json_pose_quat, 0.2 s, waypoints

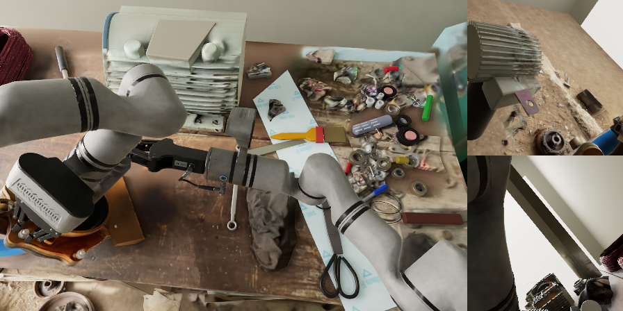R 367 237 222, 8 99 8, 81 -2 -59, 18. L 221 381 180, -42 68 -59, 52 72 46, 19. Camera 127 33 648, 49 5 -87, 9 -100 0
{"right": {"position": [0.367, 0.237, 0.222], "rotation": [0.640, -0.618, -0.284, -0.357], "gripper": 0.018}, "left": {"position": [0.221, 0.381, 0.180], "rotation": [0.311, -0.183, -0.874, -0.326], "gripper": 0.019}}

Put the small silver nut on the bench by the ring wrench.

{"right": {"gripper": 0.000}, "left": {"position": [0.220, 0.382, 0.180], "rotation": [0.371, -0.348, -0.821, -0.259], "gripper": 0.018}}
